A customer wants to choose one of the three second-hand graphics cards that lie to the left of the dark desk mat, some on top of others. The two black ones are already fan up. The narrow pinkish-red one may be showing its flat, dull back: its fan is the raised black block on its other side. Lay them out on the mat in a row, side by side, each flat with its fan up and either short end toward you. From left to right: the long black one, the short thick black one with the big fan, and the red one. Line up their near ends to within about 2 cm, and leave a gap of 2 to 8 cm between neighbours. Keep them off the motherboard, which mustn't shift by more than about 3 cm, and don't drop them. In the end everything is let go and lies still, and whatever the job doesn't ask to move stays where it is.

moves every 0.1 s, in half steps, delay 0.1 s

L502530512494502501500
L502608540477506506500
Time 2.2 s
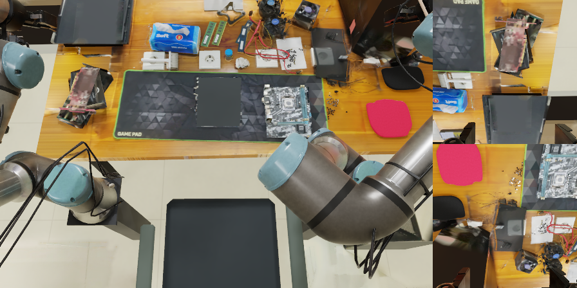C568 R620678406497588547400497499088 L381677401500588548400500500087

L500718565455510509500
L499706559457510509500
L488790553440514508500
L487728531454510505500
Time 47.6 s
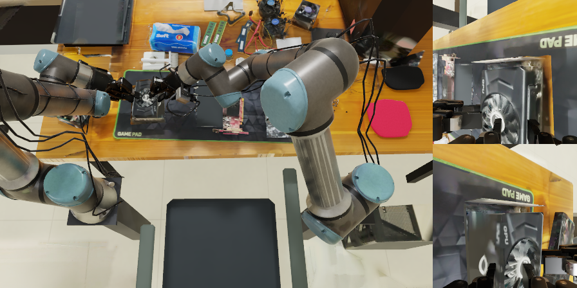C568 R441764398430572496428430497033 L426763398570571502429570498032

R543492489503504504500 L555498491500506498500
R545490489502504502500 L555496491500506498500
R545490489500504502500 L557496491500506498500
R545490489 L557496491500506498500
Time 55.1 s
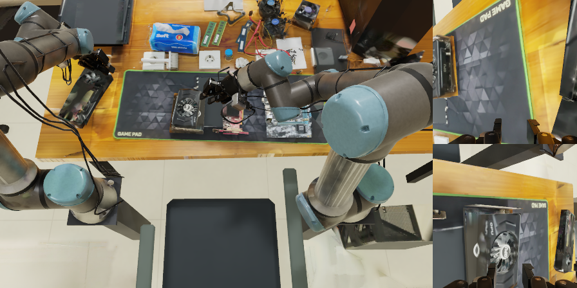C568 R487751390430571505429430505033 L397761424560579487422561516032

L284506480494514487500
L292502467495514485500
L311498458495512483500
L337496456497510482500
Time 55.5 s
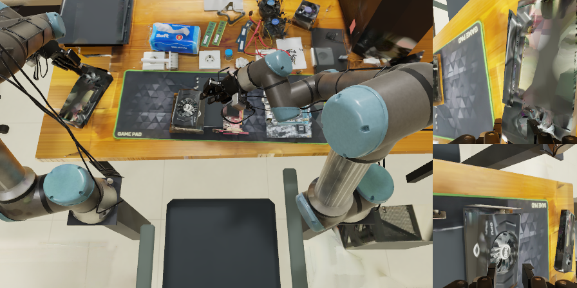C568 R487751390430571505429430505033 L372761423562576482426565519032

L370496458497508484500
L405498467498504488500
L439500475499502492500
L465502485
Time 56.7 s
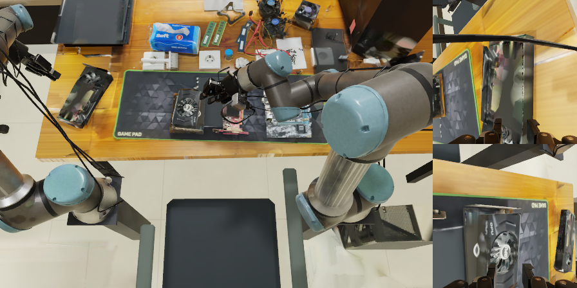C568 R487751390430571505429430505033 L352760417568571479432571521032

R495500505
R483500517498502498500
R461502535495504495500
R432506556492506491500
R400508573492508485500
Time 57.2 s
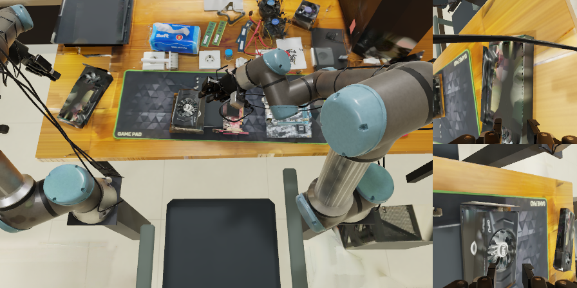C568 R485751392430571505429430506033 L352760417568571479432571521032

R368512586491510483500
R337514593491514479500
R308518592490516477500
R281522584492520477500
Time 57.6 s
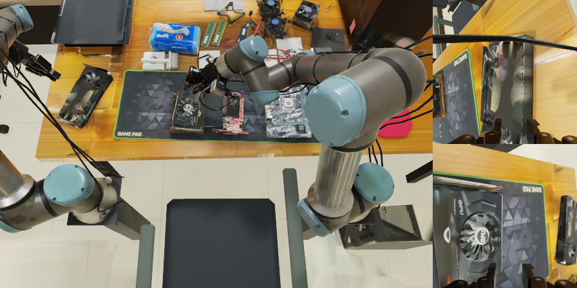C568 R471751402435576505425435511033 L352760417568571479432571521032

R260526568492522477500
R246530547494522479500
R302524528497518484500
R301526510500518486500
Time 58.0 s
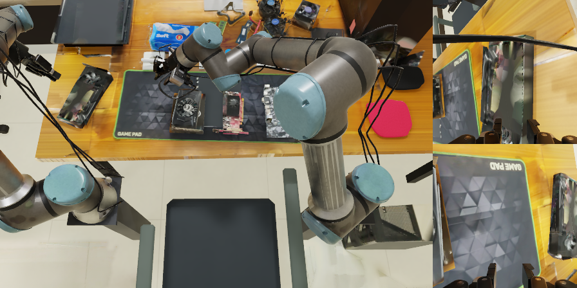C568 R443754411443582508420443520033 L352761417568571479432571520032

R300528492500518488500
R292530477502520488500
R289532461502522489500
R303532449502520489500
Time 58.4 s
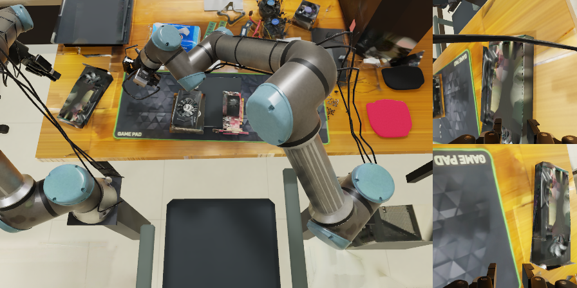C568 R419756412449585512419447526033 L352761417568571479432571520032

R327530443503518493500
R359526446503516493500
R398522456501512496500
R436516470502508498500
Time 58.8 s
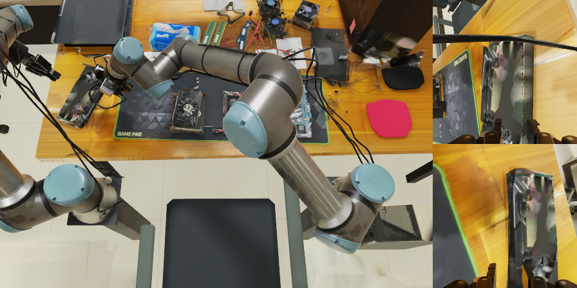C568 R398759406453586517420450531033 L352760417568571479432571521032

R463512482
R482510491
R491508495
R497508496
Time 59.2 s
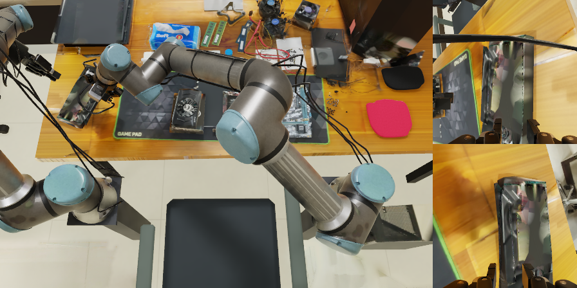C568 R392760403454586519420450533033 L352760417568571479432571521032

R500508498
R500506498
R500506500
hold
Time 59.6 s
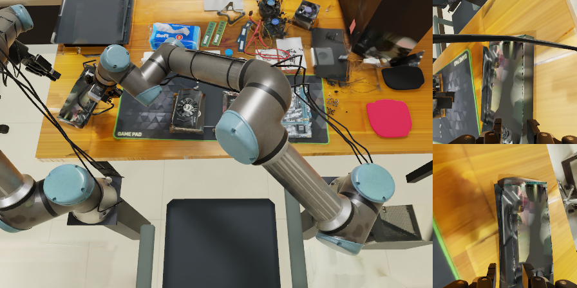C568 R391761403454587519420450533033 L352760417568571479432571521032

hold
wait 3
R498500500 L502502500
R496502501 L504504499
R490508504500500500513 L508510499
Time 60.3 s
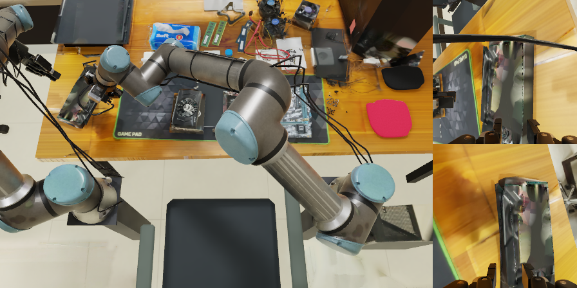C568 R391761403454587519420450533033 L352760417568571479432571521032

R487514504500500500513 L512516498500502500500
R481520507500502500513 L515522495
R475526508500502500513 L517526495
R473530508 L521532494
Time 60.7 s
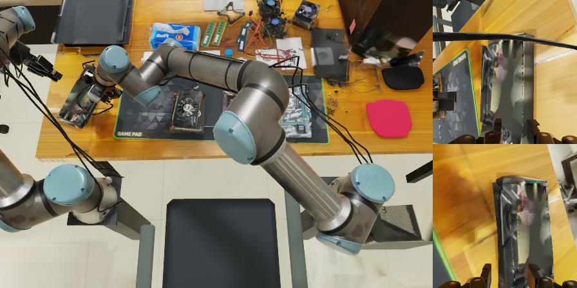C568 R390763404454587519420450533045 L353762417567571479432570521032

R471532509 L523534494500502498500
R471534509 L523536492
R473534508 L525538492
R475534506 L523538490
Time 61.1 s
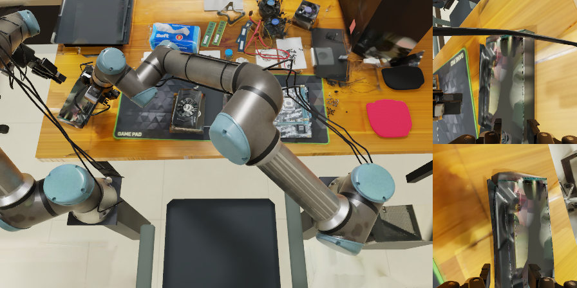C568 R386766405454586520420450534046 L356765416567571479433570522032

R477534506 L523538490
R481534505 L519538491
R485534505 L517538491
R488532504 L513536494
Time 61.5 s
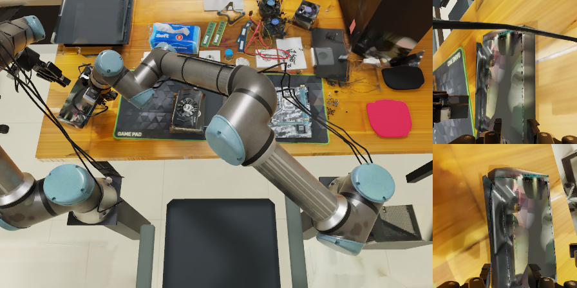C568 R383770406454586520421450534046 L358769415567571479433571522032

R490532502 L511534494
R488526502 L511530494
R488520502 L513526494
R486514502 L515520493
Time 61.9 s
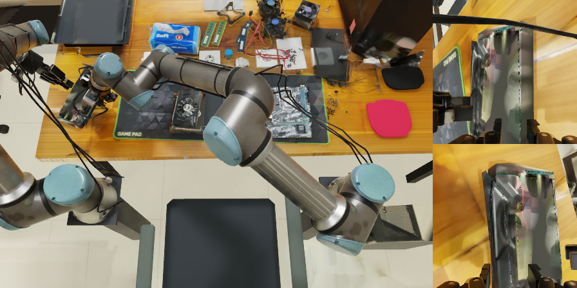C568 R382773406454586520420450534046 L360772415567571479433571522032

R487510504 L515514492
R487506504 L515510492
R487504504 L513506492
R488500502 L511502494
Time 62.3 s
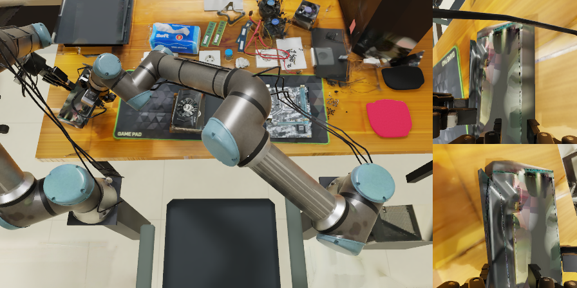C568 R380775407454586520421450534046 L361774414568571479433571522032

R490498502 L510498496
R494490499 L508490497
R496482499 L508484497
R496472499 L508476497
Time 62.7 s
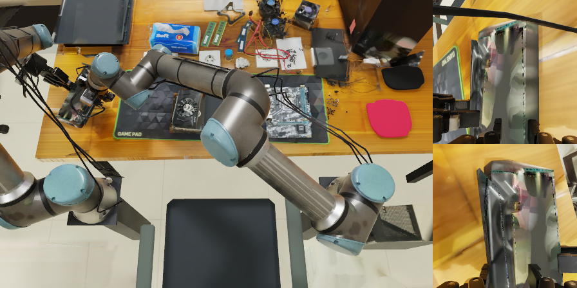C568 R380775408454587520420450534046 L362774414567571479433571522032

R496462499 L506470497
R494456499 L506468497
R494450499 L504468497
R494454499 L504474497
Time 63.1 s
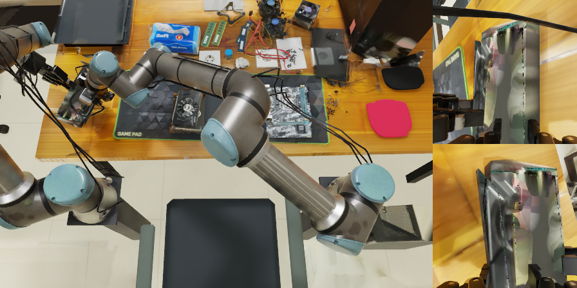C568 R380773407455587519420451534046 L362771414567571479433571522032

R494460499 L504480497
R494466499 L504486497
R494472499 L504492497
R494476501 L504494497
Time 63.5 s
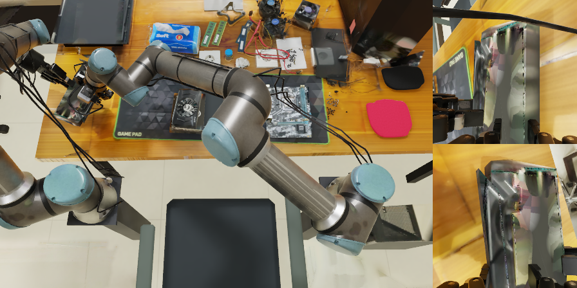C568 R380770407455587519420451534046 L362768414567571479433571522032

R494478499 L504496497
R494480499 L504498497
R494480499 L504498497
R494482499 L504498497
R494482499 L504498497
R494482499 L504498497
R494482499 L504498497
R494482499 L504500497
R494482499 L504500497
R494482499 L504500497
R494482499 L504500497
R498482500 L508500497
R500482500 L510500496
R508482499 L517502495
R514482498500498502500 L525504494498498500500
R522482498500496502500 L535504492
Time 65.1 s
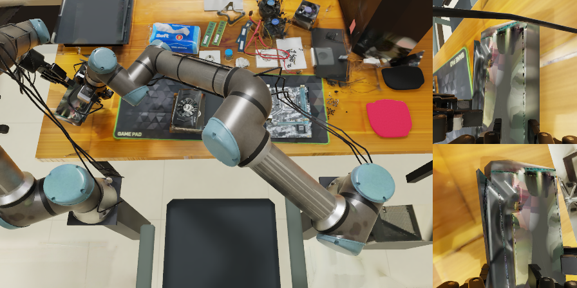C568 R380770407455587519420451534046 L363768414567571479433570522032

R530480499500494502500 L541504491498494500500
R534480498501494504500 L547502490498494498500
R538478498503492504500 L549500490498492498500
R540478498503492504500 L551498490500492498500
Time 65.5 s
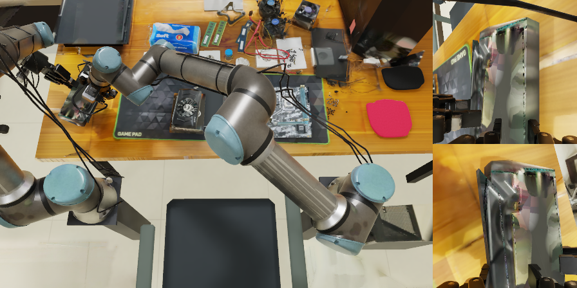C568 R384770407455588518419452533046 L366769413567571480432570521032

R542480497503492504500 L553498489500492498500
R542480497501492504500 L555498489500492498500
R542482497501492504500 L555498489500492498500
R542484497501492504500 L555498489498492498500
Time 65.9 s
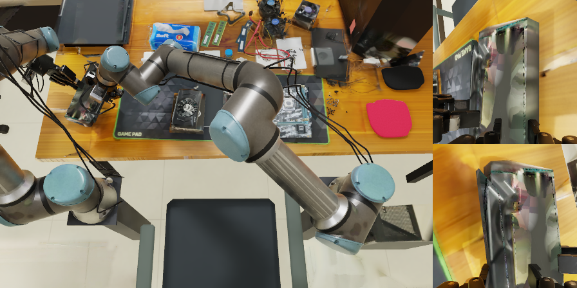C568 R390769407454587517418451530046 L372768412568571482431570519032

R542484497501492504500 L555498489498492498500
R542484495500492502500 L555498489498492498500
R542484495502492502500 L555498489500492498500
R544484495502492502500 L555498489500492498500
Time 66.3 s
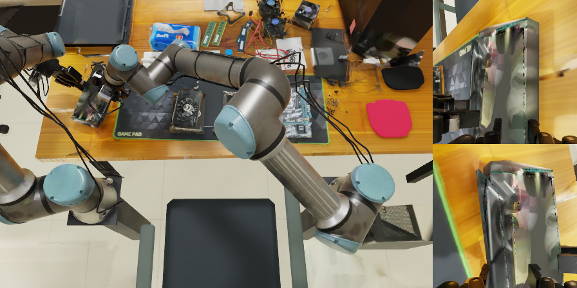C568 R395769406454587515417451528046 L377768411568571484431570516032

R544486495503492504500 L555498489500492498500
R544486495501492504500 L555498489500492498500
R544486495501492504500 L555498489500492498500
R542486495501492504500 L555498489500494498500
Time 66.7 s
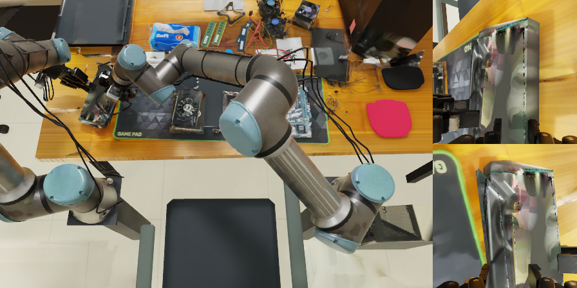C568 R401769406454587514416451525046 L383768410569571486430570514032

R542486495501492504500 L555498489500494498500
R542486495501492504500 L555498489500494498500
R542486495500492502500 L555498489500492498500
R542486495500492502500 L555498489500492498500
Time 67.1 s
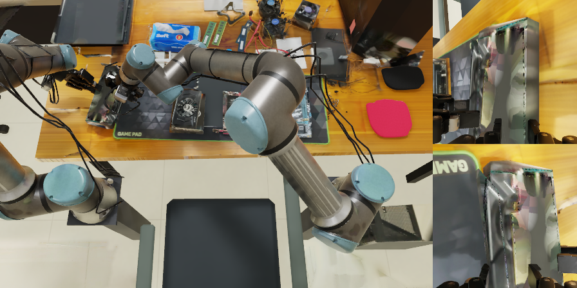C568 R407769405453587512416451523046 L389768409569571488430570512032

R542486495500492502500 L555498489500492498500
R544486495501492504500 L555498489500492498500
R544486495503490504500 L555498489500492498500
R544488495503490504500 L555496489498492498500
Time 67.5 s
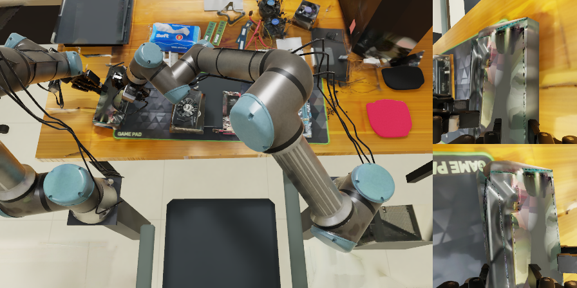C568 R413769405453587511415452521046 L394769408570571491429570510032

R544488495503490504500 L555496489498492498500
R542488495501492504500 L555496489500492498500
R542488495500492502500 L555496489500492498500
R542488495500492502500 L555498489500492498500
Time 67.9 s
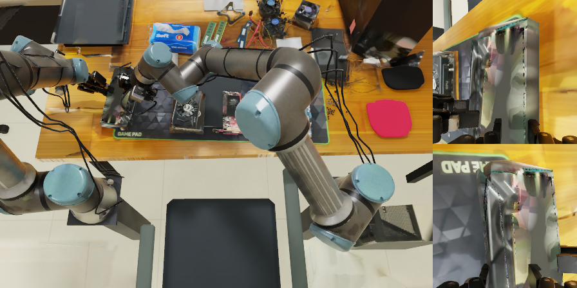C568 R419769404452587509414451517046 L400769407570571493429570507032

R542488495500492502500 L555498491500494498500
R542488495500492502500 L555498491500494498500
R542488495501492504500 L555496491500494498500
R542488495501492504500 L555498489500492498500
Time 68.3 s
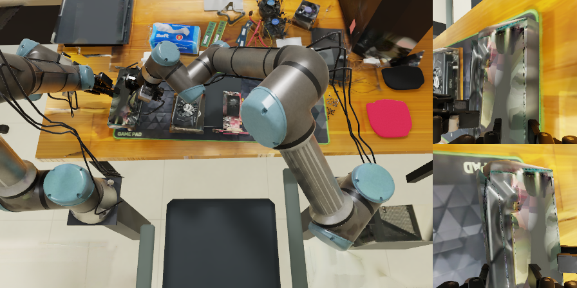C568 R424769404452588508414452515046 L406769406570571495429570505032

R541490493501492504500 L555498489500492498500
R539492494501492504500 L553500489500492498500
R538496494501492504500 L551504490500494498500
R532500495503492504500 L543508491
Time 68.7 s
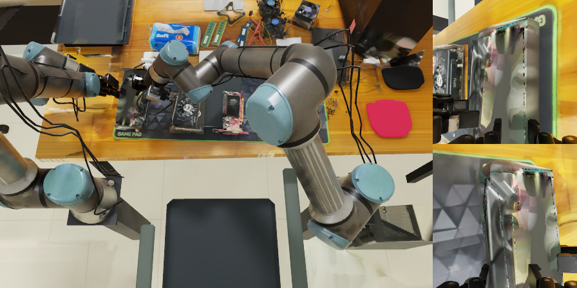C568 R430769404452587506414451512046 L411769405570571497429570502032

R526504496502494502500 L538512494500496498500
R517508495 L530516495
R510510496 L521518494
R503510495 L515518495
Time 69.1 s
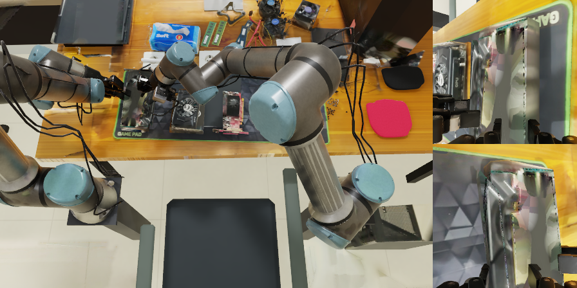C568 R434771403452587506413451510046 L415770404570572499429570501032

R497510496 L512516496
R497510496 L508514497
R497510496 L506512497
R500510498 L502510498
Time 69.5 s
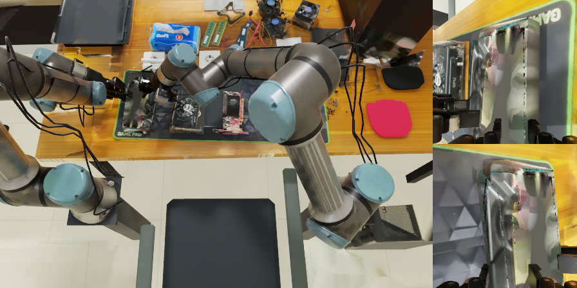C568 R435772403452587506413451510047 L416772404570571499429570501032

R502508498 L498508498
R508504497 L492504499
R514500498 L488502500
R518494497 L484496501
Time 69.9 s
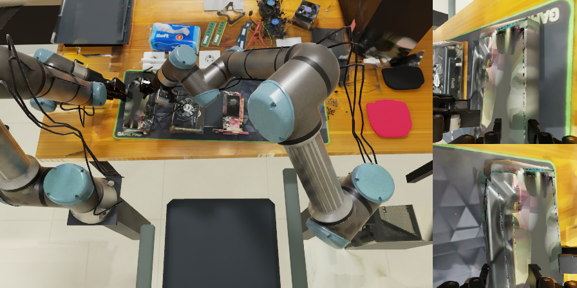C568 R435774403451587506414451509046 L416773404570571499429570501032

R520486499 L480490501
R518474499 L482480501
R516466499 L484470501
R514460500 L486462502
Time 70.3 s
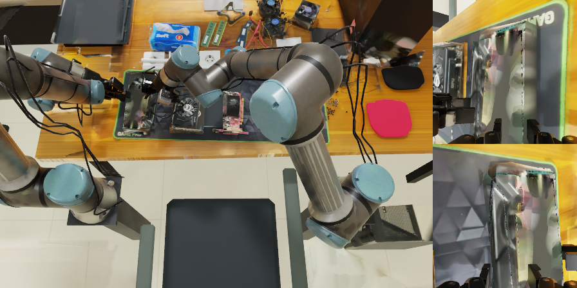C568 R437773403451587506414450509046 L414772404570571499429571501032

R512458498 L488458502
R512456498 L488456502
R514454498 L488456502
R516454499498500500540 L486456500500500500540
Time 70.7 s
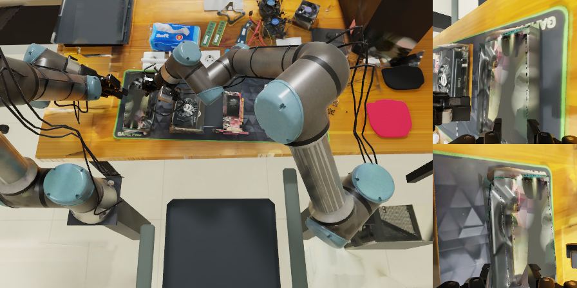C568 R438768403451587506414450509046 L413767404571571499429571501032

R516454499498500500540 L484456501500500500540
R518456499500500500540 L482456501500500500540
R520456499500500500540 L480458501500500500540
R520456499500500500529 L480458501500500500540
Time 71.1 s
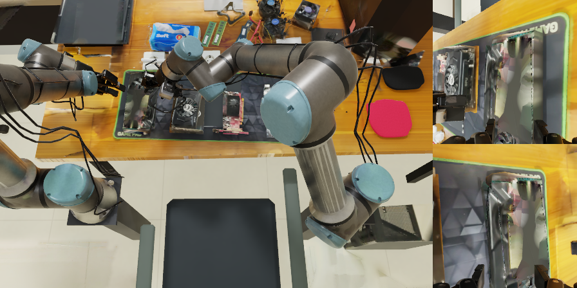C568 R440763403451587505414450509066 L411762404571571498429571501054

R520456499500500500515 L480458501500500500525
R520456499 L482458503500500500515
R518456499 L482458503502500500514
R516456497 L484456503
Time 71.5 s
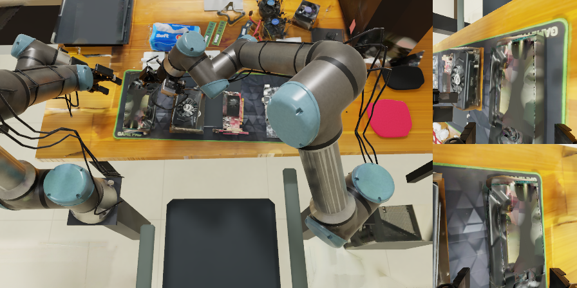C568 R442758403451587505414450509088 L409757404571571498429571501086

R514454498 L486456502
R512456498 L488458502
R512460498 L490462502
R510466498 L492468501
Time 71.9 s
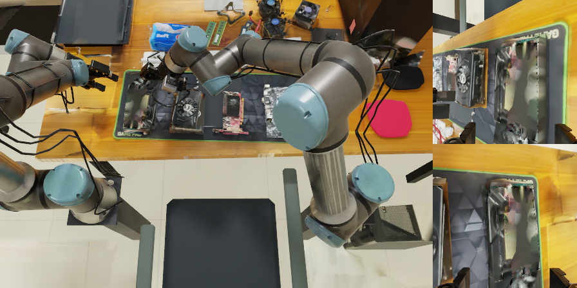C568 R444753402451587505414451509088 L407752404571571499429571501087

R506472501 L492474501
R504480501 L494482501
R502486502 L496490501
R502490500 L498494500
